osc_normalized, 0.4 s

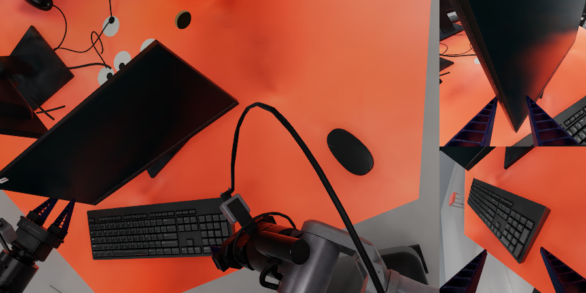R 200 82 84, 26 76 -60, 36 -65 -67, 83. L 372 430 176, 74 -54 -40, -58 -81 2, 45. Camera 233 -282 862, 18 39 -90, -24 -88 -42

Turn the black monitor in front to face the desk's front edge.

[0.000, 0.000, 0.000, 0.000, 0.000, 0.000, -0.63, 0.037, -0.029, -0.035, 0.035, -0.064, 0.051, 0.11]
